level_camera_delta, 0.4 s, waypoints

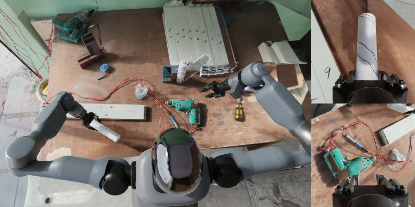R 248 943 432, -51 85 11, -74 -50 46, 39. L -370 1179 318, 36 91 -22, -51 0 -86, 48. Camera 1201, -1 93 37, 100 1 0

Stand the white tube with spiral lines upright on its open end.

R500500500500500500501 L514462512517506497458
